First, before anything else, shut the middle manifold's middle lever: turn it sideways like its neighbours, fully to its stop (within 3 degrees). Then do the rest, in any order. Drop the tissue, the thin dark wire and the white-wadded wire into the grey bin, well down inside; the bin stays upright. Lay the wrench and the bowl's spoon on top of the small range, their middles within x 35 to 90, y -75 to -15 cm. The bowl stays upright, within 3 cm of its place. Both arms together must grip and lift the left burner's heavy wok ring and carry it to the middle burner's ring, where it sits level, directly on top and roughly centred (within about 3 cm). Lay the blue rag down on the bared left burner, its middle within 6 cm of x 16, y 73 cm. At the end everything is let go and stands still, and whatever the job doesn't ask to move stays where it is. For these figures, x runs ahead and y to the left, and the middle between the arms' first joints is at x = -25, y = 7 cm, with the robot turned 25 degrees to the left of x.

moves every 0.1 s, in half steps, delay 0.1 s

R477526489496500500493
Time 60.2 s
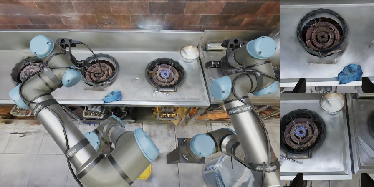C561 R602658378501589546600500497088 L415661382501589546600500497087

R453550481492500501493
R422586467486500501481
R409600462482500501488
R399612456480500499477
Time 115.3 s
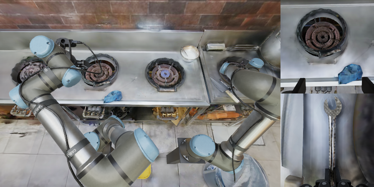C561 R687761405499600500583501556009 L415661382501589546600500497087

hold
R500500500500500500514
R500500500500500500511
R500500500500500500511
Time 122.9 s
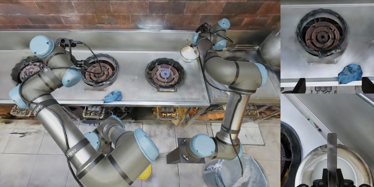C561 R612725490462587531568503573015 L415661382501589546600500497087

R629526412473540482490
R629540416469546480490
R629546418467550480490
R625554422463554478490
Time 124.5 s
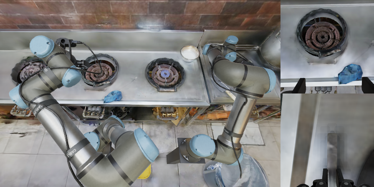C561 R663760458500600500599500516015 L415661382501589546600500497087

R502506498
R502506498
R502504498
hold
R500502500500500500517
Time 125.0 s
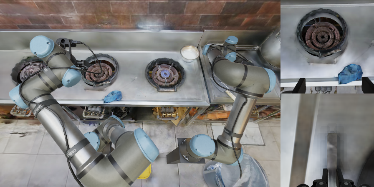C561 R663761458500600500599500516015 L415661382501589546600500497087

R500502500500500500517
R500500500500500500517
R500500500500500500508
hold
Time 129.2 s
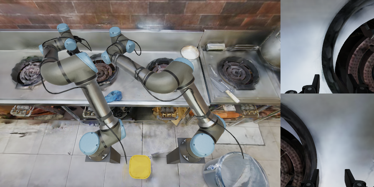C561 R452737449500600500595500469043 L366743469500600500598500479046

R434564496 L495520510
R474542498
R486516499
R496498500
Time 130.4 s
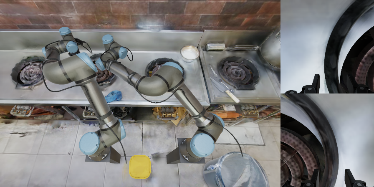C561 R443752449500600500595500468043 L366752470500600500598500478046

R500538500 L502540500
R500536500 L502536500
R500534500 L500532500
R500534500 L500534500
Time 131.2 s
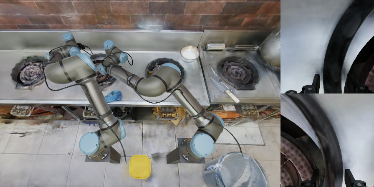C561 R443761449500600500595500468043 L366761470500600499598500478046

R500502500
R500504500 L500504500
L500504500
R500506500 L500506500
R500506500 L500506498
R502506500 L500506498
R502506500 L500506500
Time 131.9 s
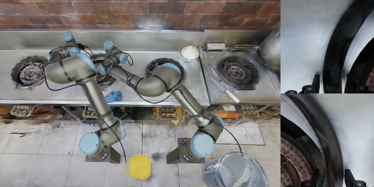C561 R443762449500600500595500468043 L366762470500600500598500478046

R502508500 L500506500
R500504502 L500506500
R500500500 L500500500
R500500500
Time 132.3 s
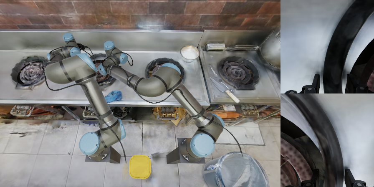C561 R443763449500600500595500468043 L366762471500600500598500478046

L500498500
hold
hold
L500498500
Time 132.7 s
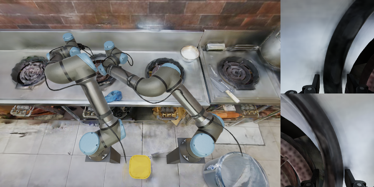C561 R443763449500600500595500468043 L366762471500600499598499478046

R500502500 L500496500
R500504500 L500494500
R500504500 L500494500
R502506500 L500494500
R502508500 L500494500
R500506500 L500494500
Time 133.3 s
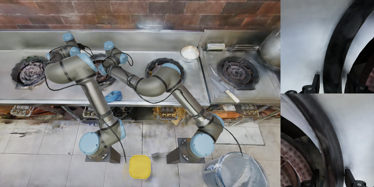C561 R443763449500600500595500468044 L366762471500600499598499478046

R500500500 L500500500
L500500500
R500498500
hold
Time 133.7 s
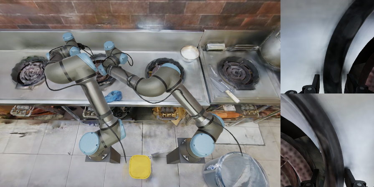C561 R443763449500600500595500468044 L366761471500600499598499478046

R500496500
R500494500
R500494500500500500460 L500500500500500500460
R500494500500500500460 L500500500500500500460
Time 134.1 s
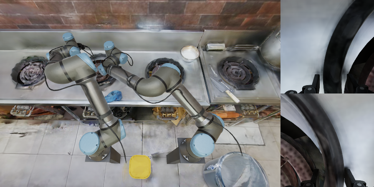C561 R443763449500600500595500468042 L366761471500600499598499478046

R500496500500500500460 L500500500500500500460
R498496500500500502475 L500500500500500500470
R498496500502500502475 L504500500500500500476
R498496500502500502475 L504500500500500500476
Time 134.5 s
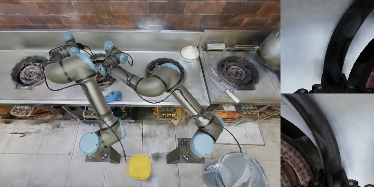C561 R443763449500600500595500468026 L365761471500600500598500478024

R498496500 L504500500500500500476
R498496500
R498496500
R498496500
R498496500
R498496500
R498496500
R498496500
R498496500
R498496500
R498496500
R498496500
R498496500
R498488500 L504492500
R498480500 L504484500
R498460500 L504464500
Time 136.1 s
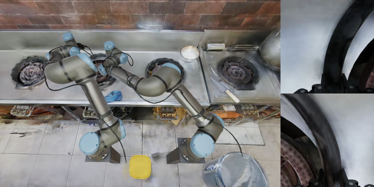C561 R443763449500600500595500468026 L365761470500600500598500478024

R496440502 L502446502
R494418504 L500426504
R496408504 L500418502
R494410504 L500420502
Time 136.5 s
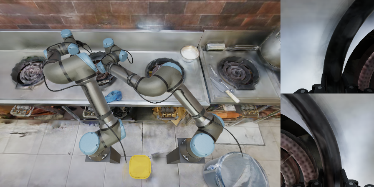C561 R443754448501600500595499468026 L366752470500600499598499478024

R496418504 L500428502
R496448504 L500456502
R496468504 L500478502
R496486502 L502494502
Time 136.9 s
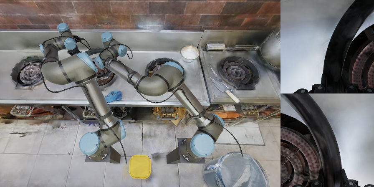C561 R443744449501600500595499468026 L365742470500600499598500478024

R496486502 L502496502
R496486502 L502496500
R496486502 L502496500
R496486502 L502496502
R496486502 L502496502
R532486500 L536496498
R568486496 L572496493
R604486493 L608496489
R610484495 L614494491
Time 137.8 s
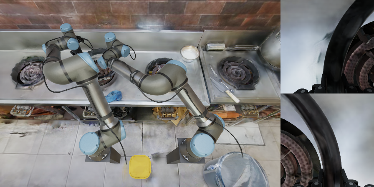C561 R451744448501600500595499468026 L373742470500600499598500478024

R616486493 L620494490
R616486493 L622494490
R616486493 L620494490
R616488493 L620496488
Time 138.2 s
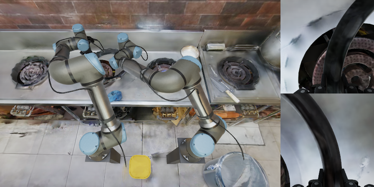C561 R472744446501600500595499468026 L395742468500600499598500478024

R616486493 L620496488
R616488491 L620496488
R616488493 L620496490
R616488493 L620496490
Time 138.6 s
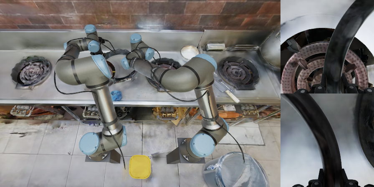C561 R494743444501600500595499468026 L416742465500600499598500478024

R614488493 L620494490
R616488493 L620494488
R616490493 L620496488
R616490493 L620496488
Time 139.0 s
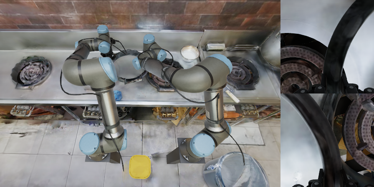C561 R516743442500600500595499468026 L438742463500600499598500478023

R616490491 L620496490
R616490491 L620496488
R616490493 L622496490
R616492493 L620498488
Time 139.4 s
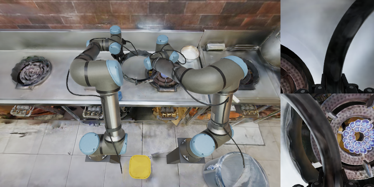C561 R540743439500600500595500468026 L462741461500600500598500478023

R616492493 L622498490
R616492493 L620498488
R618492493 L622500490
R616492493 L622500488
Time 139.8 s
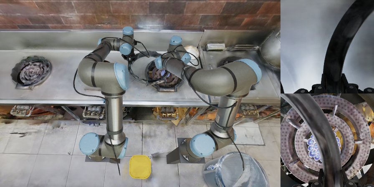C561 R559743437500600500595500468026 L481741459500600500598500478023

R618492491 L622500488
R616490493 L620498488
R612494493 L616502491
R606498493 L610504491
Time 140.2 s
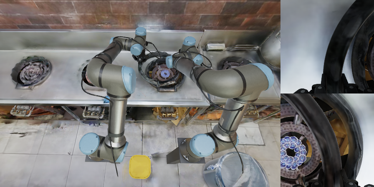C561 R580743435500600500595500468026 L502741457500600500598500478023

R574514495 L578520493
R546526499 L550532495
R514536503 L518542499
R506538504 L510544499
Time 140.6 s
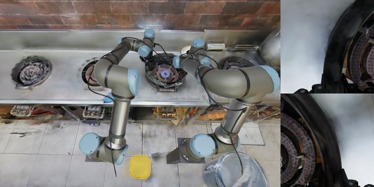C561 R593747434500600500595500468026 L515745456500600500598500478023

R498528504 L504534500
R498518504 L502524500
R498510504 L502516498
R498512504 L502518498
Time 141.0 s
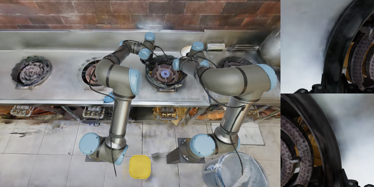C561 R593753434500600500595500468026 L516751456500600500598500478023

R498506504 L502512498
L504506500
R498496504
R498496504
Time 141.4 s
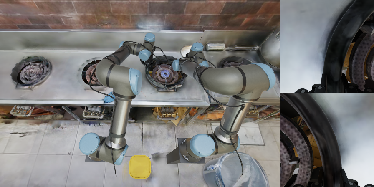C561 R593754434500600500595500468026 L516753456500600500598500478023

R498496504
R498494504
R498494504
R498494504
R498498504 L502502500
L502504500
R498500504 L504506500
R498500502 L504506498
R498502502 L502506498
R498502502 L502506498
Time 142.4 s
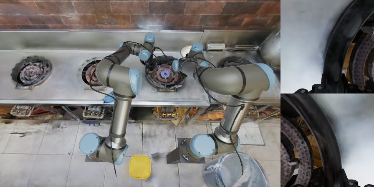C561 R593755434500600500595500468026 L516754456500600500598500479023

R498504504 L502506498
R500500500 L500500500
hold
L500498500
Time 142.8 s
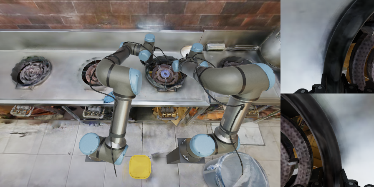C561 R593755434500600500595500468026 L516754456500600500598500478023

hold
hold
R500500502500500500524 L500498500500500500524
R500500502500500500524 L500498500500500500524
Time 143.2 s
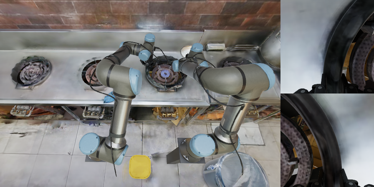C561 R593755434500600500595500468026 L516754456500600500598500478023

R500500502500500500524 L500498500500500500524
R500498502500500500515 L500498500500500500517
hold
hold
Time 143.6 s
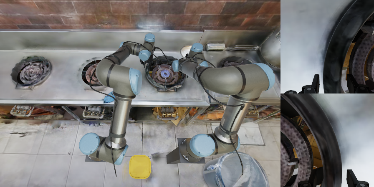C561 R593755434500600500595500468049 L516753456500600500598500478047

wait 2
R500466500 L500466500
R500434500 L500430500
R502386496 L487390489502496500500
R505366490 L474378476502492500500
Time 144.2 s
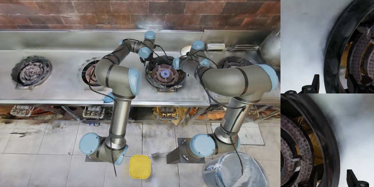C561 R593748434500600499595500468049 L516746456500600500598500479047

R518360461 L453408455500464500505
R528370436 L442448444498440500505
R538390409 L427488424498420500510
R542402403 L421494419500422500506
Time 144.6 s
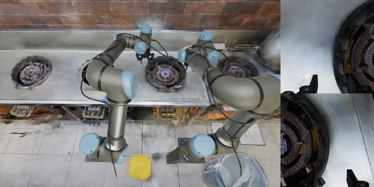C561 R597724426500600500595500468049 L507731448500600500600500504052

R537426418 L414502411500422500510
R528442436 L414500413500422500505
R514472467 L414502411500420502510
R507488484 L414500413500420502505
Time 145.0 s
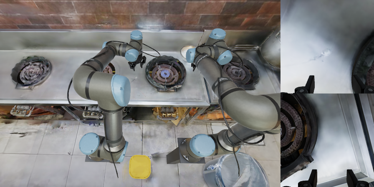C561 R603711412500600500595500468049 L492730432500600500586500551062

L414502413500422500510
L412500413500422500505
L414502413500422500509
L414502413500420500505
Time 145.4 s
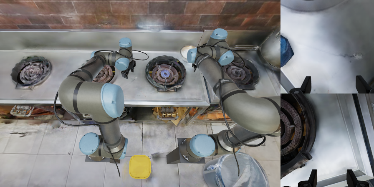C561 R603710411500600500595500468049 L475730414500600499545501589073

L416504415500420500510
L421504417500420500506
L421512419500430500509
L421520419500440500500
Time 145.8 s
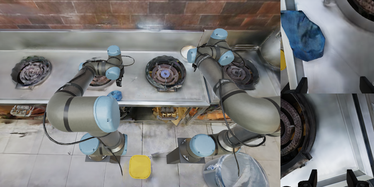C561 R603710411500600500595500468049 L462730401500600499503501600082

L432532432500458500505
L446538443500468500500
L472528470500484500500
L489512487500492500500
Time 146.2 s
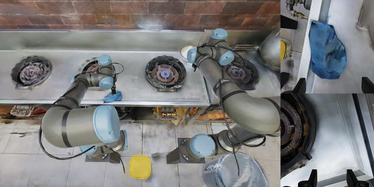C561 R603710411500600500595500468049 L450736389500600500477500597087

hold
hold
L500530504488500497500
L501556508478502495500
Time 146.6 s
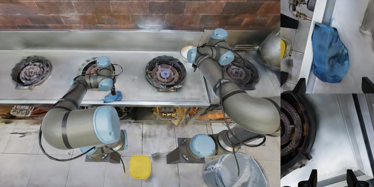C561 R603710411500600500595500468049 L449737388500600499475501597087

L502572506480502495500
L502566500490500499500
L502558496
L502554494
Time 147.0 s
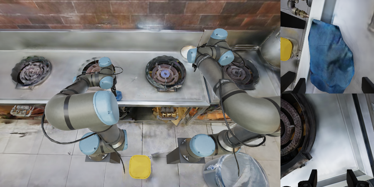C561 R603710411500600500595500468049 L450748389502599490476511596087

L502540494
L502530494
L502522496
L500522496
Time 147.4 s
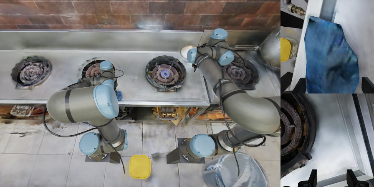C561 R603710411500600500595500468049 L450754389502599489475511596087

L500522496
L500524496
L500524496
L502524496
